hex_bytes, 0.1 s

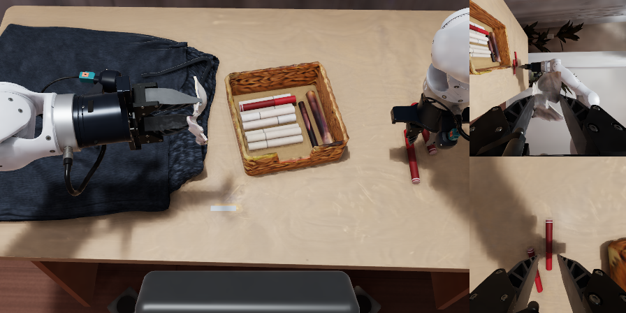R 323 794 467, 0 100 0, -100 0 3, 27. L -60 577 385, 99 8 14, 8 -100 1, 38. Camera 851, -1 88 48, 100 1 0

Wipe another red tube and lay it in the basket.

8067FB7FE80880B7FBA8B800800800800800800FFF
